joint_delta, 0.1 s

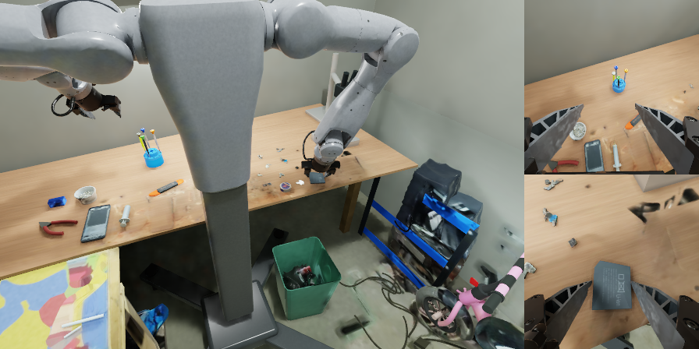R joints -84 -9 2 -103 101 -23 -26, 153 -404 14, 39 -15 -91, -34 -94 0, 62. L joints 53 12 -29 -131 -99 29 19, 355 291 293, 54 -16 -83, -26 -96 1, 83. Camera -628 101 707, 75 -27 -60, -34 -94 -1

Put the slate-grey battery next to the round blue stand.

R499498499501497493498459
